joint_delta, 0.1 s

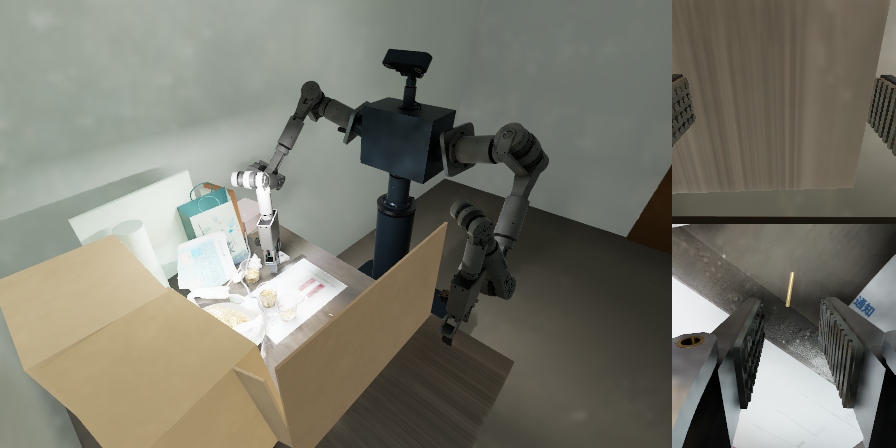R joints -43 95 83 -80 23 118 86, 480 -144 27, -1 1 -100, -79 -61 0, 29. L joints 45 87 -95 -108 -31 148 55, 365 449 78, -4 3 -100, -100 1 4, 81. Camera 969 581 779, -61 -55 -56, -67 74 0

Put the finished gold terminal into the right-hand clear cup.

R516474468501546498373501
